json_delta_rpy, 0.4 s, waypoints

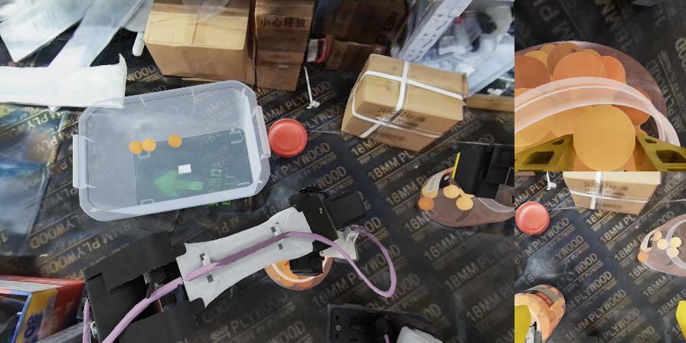R 276 -322 481, 45 -2 -89, -2 -100 1, 94. L 134 -109 203, -31 -20 -93, -94 -6 33, 38. Camera 142 0 844, 26 3 -96, 10 -100 0

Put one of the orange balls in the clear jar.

{"right": {"position": {"x": 0.0, "y": 0.0, "z": 0.1}}, "left": {"position": {"x": -3.5, "y": 4.6, "z": -1.4}, "rotation": {"roll": 0.7, "pitch": 1.0, "yaw": -0.5}, "grip": 0.38}}
